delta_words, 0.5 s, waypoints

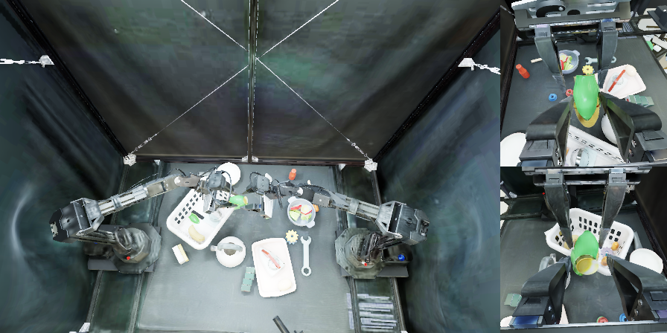R -11 966 356, -87 49 3, 5 3 100, 49. L -41 960 354, 85 51 -12, -12 -3 -99, 33. Camera 1248, 1 89 45, 100 -1 0

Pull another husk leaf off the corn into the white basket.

R near 6 ccw 1 tipleft 1 close 49 L tipaway 0 close 33
